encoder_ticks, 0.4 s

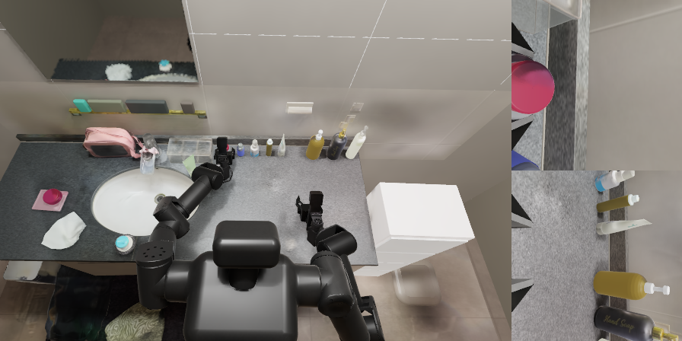R joints 25 -26 -6 -147 -45 54 -30, 382 -241 139, 84 3 -54, 3 -100 0, 51. L joints -47 14 -55 -53 60 14 34, 685 137 28, 83 5 -55, 7 -100 0, 56. Camera -96 -19 1235, 48 0 -87, 3 -100 2
2337,1756,1980,376,1531,2663,1707,51,1511,2212,1427,1450,2732,2212,2429,56

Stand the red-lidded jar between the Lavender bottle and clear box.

2337,1756,1980,376,1531,2663,1707,51,1507,2205,1425,1466,2726,2204,2425,70
